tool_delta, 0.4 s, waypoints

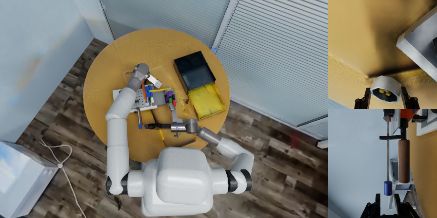R -97 1083 249, -100 0 -1, 0 100 -1, 26. L -147 1193 651, -11 90 42, -60 28 -75, 57. Camera 1227, 0 95 31, 100 0 0

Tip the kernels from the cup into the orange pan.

R500500500500500500499 L494494486501500499460
